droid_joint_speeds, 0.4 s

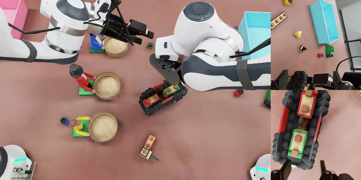R joints 10 8 40 -130 -5 136 -80, 344 -126 167, -1 1 -100, 72 69 0, 52. L joints -29 15 -15 -119 -90 143 48, 443 -12 266, 1 -86 -51, -28 -49 82, 77. Camera -4 -1 896, 36 3 -93, 3 -100 -2

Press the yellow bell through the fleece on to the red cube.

[-0.14, 0.17, -0.07, 0.10, -0.05, -0.03, -0.48, 0.41, 0.00, 0.00, 0.00, 0.00, 0.00, 0.00, 0.00, 0.12]
